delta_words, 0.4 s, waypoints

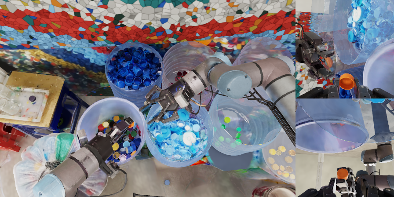R -5 636 198, -81 31 -50, 52 0 -85, 49. L -70 650 175, 55 46 70, -42 87 -25, 29. Camera 1005, 0 92 38, 100 0 0

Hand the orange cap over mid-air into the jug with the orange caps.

R left 10 down 2 near 2 tipaway 0 open 1 L right 4 up 5 near 2 tipaway 1 cw 1 tipright 1 close 29
